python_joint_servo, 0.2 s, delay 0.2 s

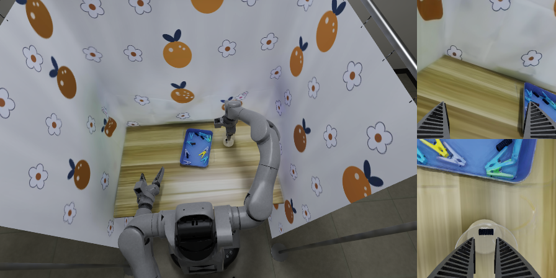R joints 41 -23 -143 -73 56 -27 53, 584 -212 64, 0 0 -100, 100 -4 0, 31. L joints 142 -16 -10 -167 -17 32 -12, 345 253 153, 92 -3 -40, 11 -95 31, 119. Camera -146 -44 1385, 48 -3 -88, -8 -100 -1
right.servo_j([0.719, -0.399, -2.499, -1.268, 0.977, -0.465, 0.932])
right.gripper.move(0.031)
left.servo_j([2.477, -0.284, -0.174, -2.907, -0.295, 0.556, -0.212])
left.gripper.move(0.119)

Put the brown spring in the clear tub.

right.servo_j([0.781, -0.341, -2.461, -1.284, 1.007, -0.537, 0.977])
right.gripper.move(0.030)
